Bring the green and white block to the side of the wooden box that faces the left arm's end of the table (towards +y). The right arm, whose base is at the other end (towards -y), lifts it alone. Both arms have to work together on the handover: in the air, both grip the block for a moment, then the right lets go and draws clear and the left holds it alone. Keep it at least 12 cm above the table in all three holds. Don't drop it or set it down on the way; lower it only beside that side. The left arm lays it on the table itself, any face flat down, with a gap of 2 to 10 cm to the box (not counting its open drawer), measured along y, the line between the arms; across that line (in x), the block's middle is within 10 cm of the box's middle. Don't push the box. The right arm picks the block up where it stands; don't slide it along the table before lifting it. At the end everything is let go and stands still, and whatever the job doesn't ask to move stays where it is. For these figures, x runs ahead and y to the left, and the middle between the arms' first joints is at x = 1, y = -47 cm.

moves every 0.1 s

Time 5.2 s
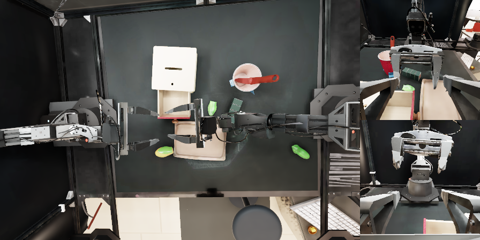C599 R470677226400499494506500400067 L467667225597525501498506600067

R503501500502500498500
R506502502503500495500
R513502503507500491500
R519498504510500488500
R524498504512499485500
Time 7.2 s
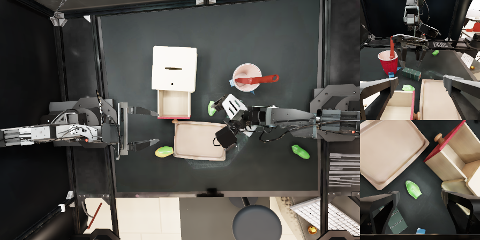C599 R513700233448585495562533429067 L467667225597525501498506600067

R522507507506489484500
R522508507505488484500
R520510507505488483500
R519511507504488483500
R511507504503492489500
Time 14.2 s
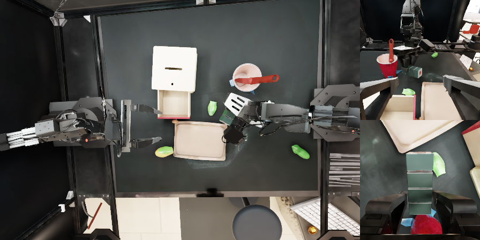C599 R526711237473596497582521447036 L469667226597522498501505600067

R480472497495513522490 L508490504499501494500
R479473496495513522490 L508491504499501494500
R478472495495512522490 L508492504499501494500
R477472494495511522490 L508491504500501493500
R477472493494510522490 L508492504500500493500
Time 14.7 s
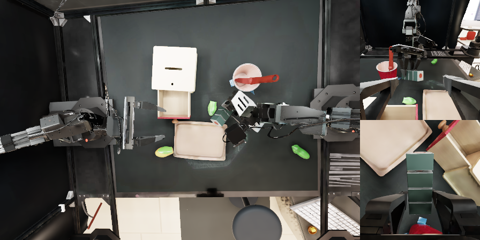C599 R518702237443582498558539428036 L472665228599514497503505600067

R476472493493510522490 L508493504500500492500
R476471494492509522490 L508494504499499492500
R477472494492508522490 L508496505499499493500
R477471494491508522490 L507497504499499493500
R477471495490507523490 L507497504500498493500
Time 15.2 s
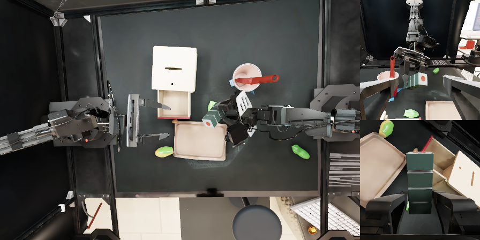C599 R509693235421562499534542416036 L476663230600504497502503600067

R477471495489506523490 L506496504500498493500
R477471496490505523490 L506497503500498493500
R478474495490503522490 L505497501500499493500
R479476498489503521490 L505497500500499494500
R480475498488503521490 L505497499500499494500
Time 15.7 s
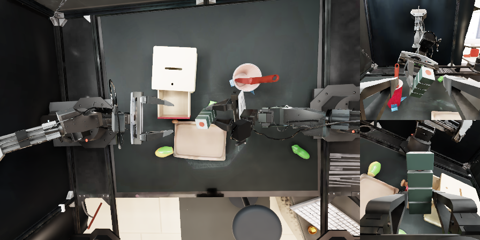C599 R501683234406535497515533407036 L479662233600495501499502600067

R480476500487502521490 L505497499500499494500
R481477501487502521490 L504497499500498494500
R482477502487501521490 L504497499501498494500
R488483500492500514490 L502498498500500496500
R489484500492500513490 L501499498500500497500
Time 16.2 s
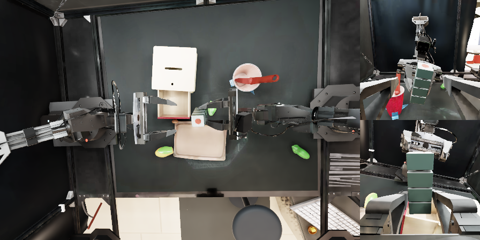C599 R495677234401511495506518402036 L481661233599488503497501600067

R488483500492500514490 L501498500500499497500
R487481500491500515490 L501498499501499497500
R488481501492500514490 L501499497
R489482501493500513490 L500498497501500497500
R489482502493500513490 L500498498
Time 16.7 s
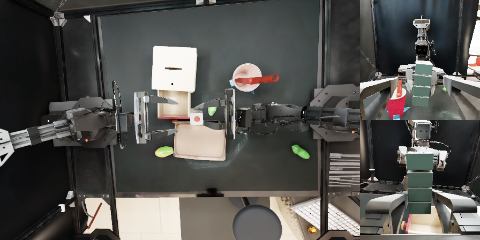C599 R492673234400495495504507400036 L482661234599485505495501600067

R490484500494499511490 L500498498
R491484500494499511490 L500498498501499498500
R492485501495499510490 L500499498
R494487500497500508490 L500499497
R495488500499500505490
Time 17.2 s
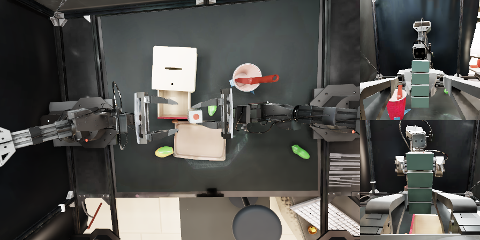C599 R490671234401485496504500400036 L482661234598483506494500600067

R496489499499500504490 L499500498
R496490499500499503490
R496490499500499503490
R497489499500499503490
R498492499
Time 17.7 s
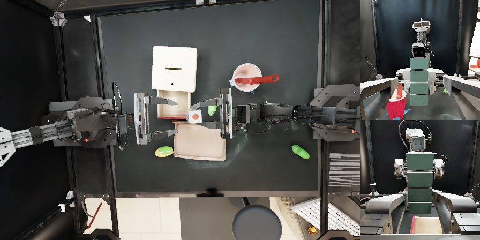C599 R489670234401484496504500400036 L482661233598483506494500600067

R499495499
R499496499
R500497500
hold
hold
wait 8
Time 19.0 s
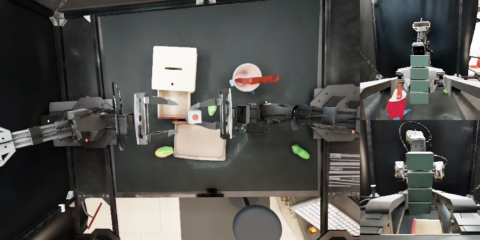C599 R489669234402483496505500400036 L482661233598483506494500600067

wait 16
L503499500
L505499500
L510498500
L515497501
L518497502
L519496502
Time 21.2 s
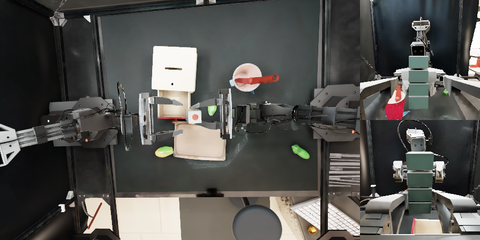C599 R489669234402483496505500400036 L486661233598484505494500600067

L518496502
L516497501
L511497502
L510497502
L510497502500500499500
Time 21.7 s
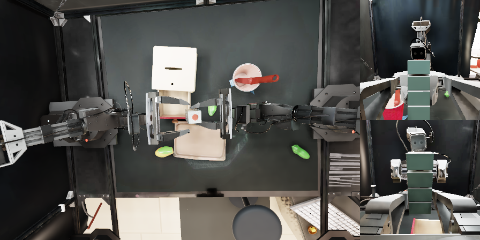C599 R489669234402483496505500400036 L491660234598483505494500600067

L510497501
L510496501
L510497501
L508497501
L507497501
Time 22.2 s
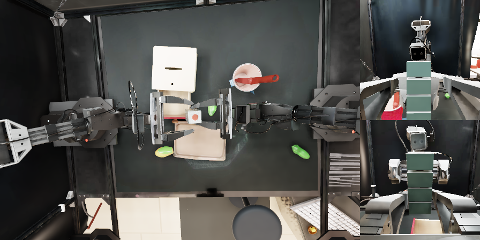C599 R489669234402483496505500400036 L493660234598483505495500600067

L506496501
L505497501
L504498502
L503498501
L503498501
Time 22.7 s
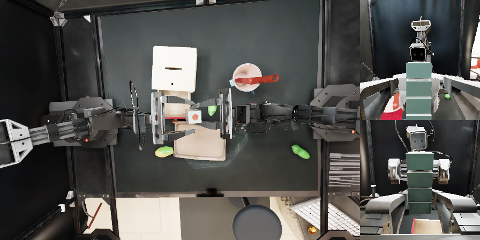C599 R489669234402483496505500400036 L494660234598483505495500600067

L503498501500499499460
L502498502499499499460
L501498500499500500460
L501499500500500500466
L500499500500500500466
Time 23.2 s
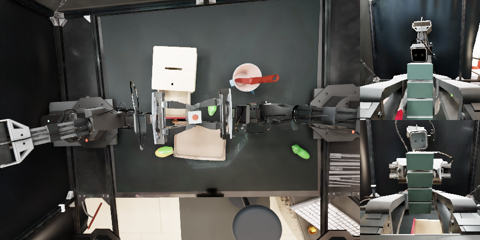C599 R489669234402483495505500400036 L495660234598482506494500600036

L501499500500500500465
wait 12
R500500501500500500533
R500500501500501500533
R500501500500500500528
R500501500500500500509
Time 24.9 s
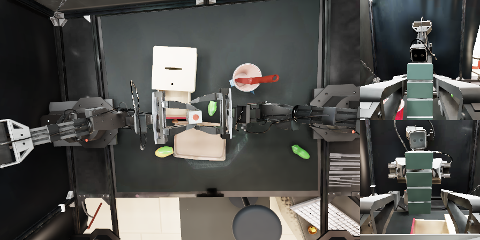C599 R489669234402483496504499400066 L495659234598482506494500600036

R500502500
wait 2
R504502499
R509501500
R516501499
R522501500
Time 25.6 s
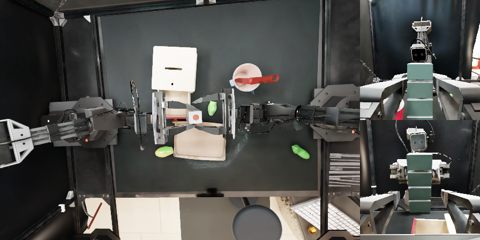C599 R491668234402482496504499400066 L495659234598482506494500600036

R524502500 L496502503499499502490
R524503501 L493503506498497504490
R522503501 L483506514497494510490
R521504501 L475511520496491515490
R519504500 L469514524495489517490
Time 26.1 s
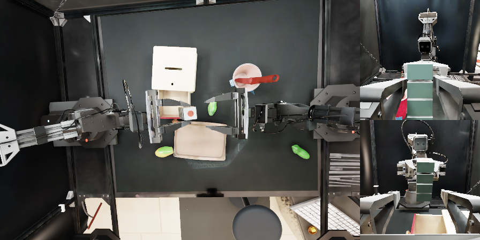C599 R500667235402481496505500400066 L491660237599492511489502599036

R517506501 L466518528494488518490
R512505501 L475515520496491513490
R510505500 L475517520497491513490
R511506500 L471519521496491515490
R509506500 L475517519496492513490
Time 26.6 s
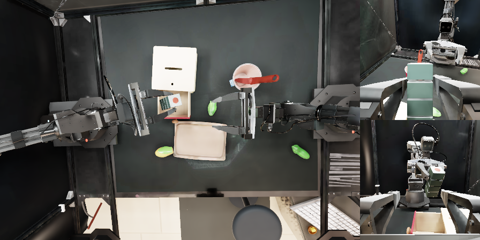C599 R505667235402481496505500400066 L478666246595516525473506596036

R509505501 L473519520496491514490
R510506500 L471521521496491515490
R509505500 L475519518496492513490
R508505500 L473520519496492513490
R507506500 L470522519495491515490
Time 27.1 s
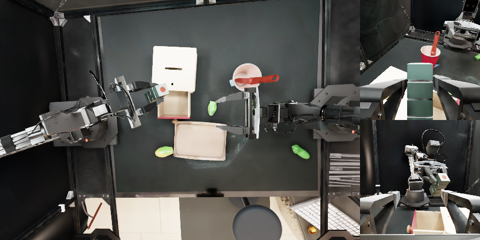C599 R508667235402481496505500400066 L466672252587535534462507592036

R505506501 L475519516496492512490
R504507501 L475520517496492513490
R503506501 L473521518496492514490
R502506500 L479517515496493511490
R503506500 L479516515496493511490
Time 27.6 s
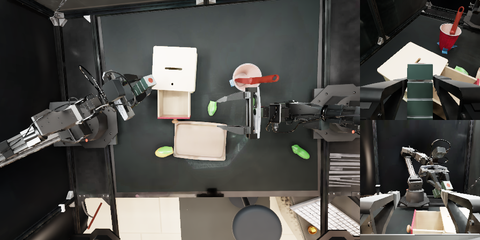C599 R508667235402481496504500400066 L456680258576551540451505587036

R503506500 L477519516496493513490
R502505500 L474522519495491515490
R501504500 L474523520494491514490
R500502501 L477525517494492514490
L479525517493493514490
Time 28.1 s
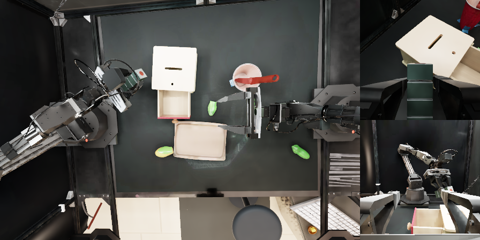C599 R509668235402482496505500400066 L446690263560568542442502581036

L482525515493494513490
L483526515493494512490
L486526513493495511490
L487526512493496511490
L489524511493496510490
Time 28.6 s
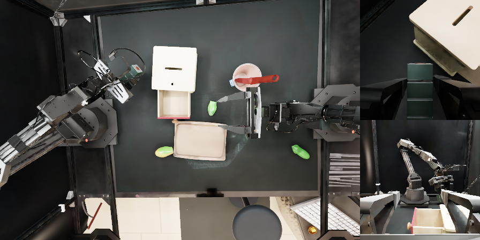C599 R509668235402482496504499400066 L439701268544582537436500577036

L491523510493497510490
L492522509493497509490
L493522508494498509490
L493521508494498508490
L494519507494498507490
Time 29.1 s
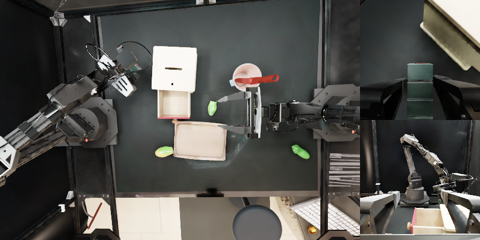C599 R509668235402482496505499400066 L435711271531591528433500575036

L494517507495498506490
L495516505495499505490
L497515504497499504490
L498514504498499502490
L499509503
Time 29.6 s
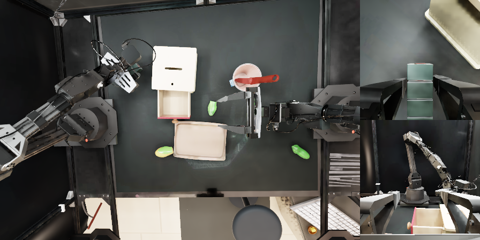C599 R509668235402482496504499400066 L434718272526594524433500574036

L498508502
L497508502
L497508501
L496510499
L496511498
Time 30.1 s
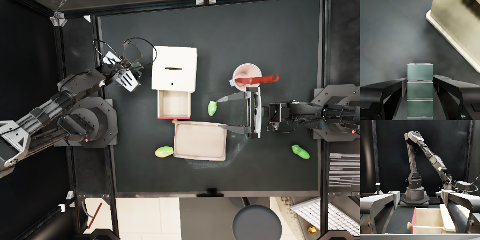C599 R509668235402482496504499400066 L435720273527593524433500574036

L495509498
L494508497
L495507498
L495506498
L495505497
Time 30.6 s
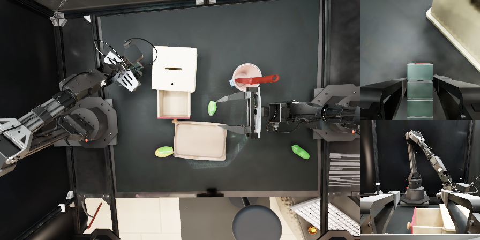C599 R509668235402482496504499400066 L435721273527593524433500574036

L495505497
L495505497
L495504497
L496503498
L497502499
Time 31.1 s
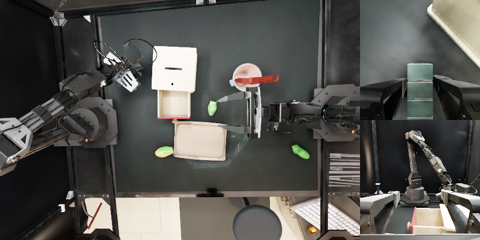C599 R509669235402482496504499400066 L434722273526594524432500574036

L498501499
hold
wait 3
L500500500500499500517
L499501499500500501517
L500500500500500500515
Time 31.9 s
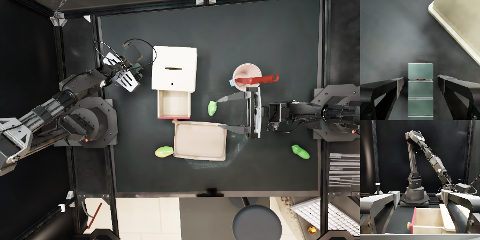C599 R509669235402482496504499400066 L433723273525594524432500574050

hold
hold
hold
hold
L498493498
L496486497
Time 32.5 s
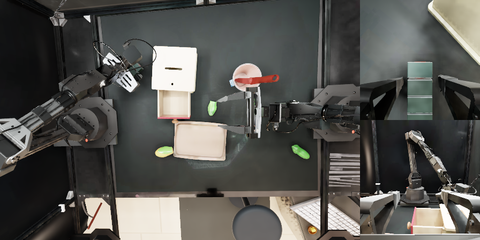C599 R509669235402482496504499400066 L433722272525594523432500574051

L493469494
L489455492
L488445492501499499516
L487442492501499499516
L491454495501499499509
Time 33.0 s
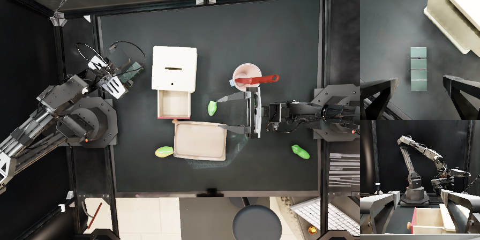C599 R509669235402482496504499400066 L428704266525594522433500574066

L494465497
L498479500
L500488503
L503492505
L503493505
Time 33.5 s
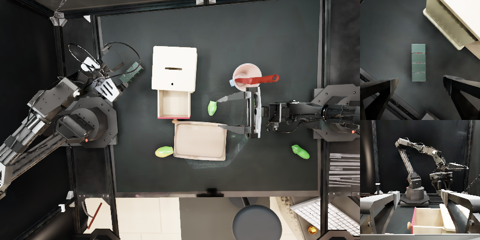C599 R509669235402482496504499400066 L426698265524595522433500574067

L503494505
L503494505
L502495504
L501497502
hold
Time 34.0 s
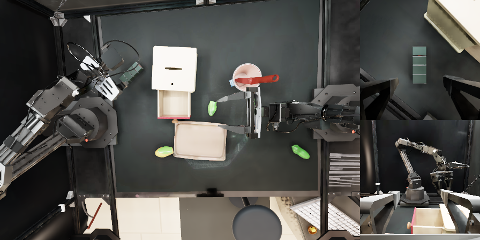C599 R509669235402482496504499400066 L427697266525594523433500574067

hold
hold
hold
hold
hold
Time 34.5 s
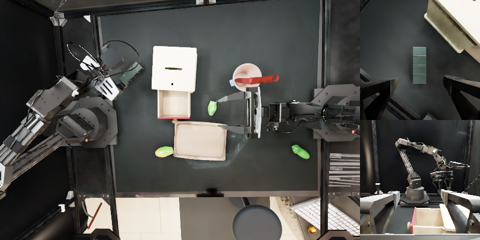C599 R509669235402482496504499400066 L427697266525594523432500574067

hold
hold
hold
hold
hold
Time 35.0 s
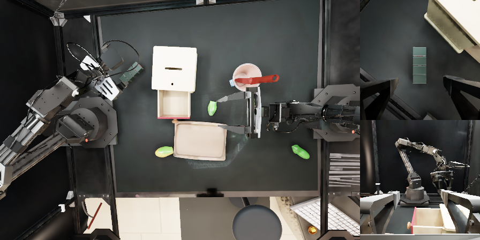C599 R509669235402482496504499400066 L427697266525594523432500574067

done
